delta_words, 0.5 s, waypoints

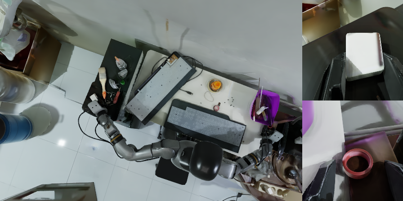R 709 1230 -21, 45 47 76, 86 0 -51, 48. L -316 1096 131, -49 46 74, 83 -2 56, 33. Camera 1243, -1 99 11, 100 1 0

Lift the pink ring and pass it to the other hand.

R away 5 tipaway 0 close 48 L right 1 down 2 away 1 tipleft 1 open 13
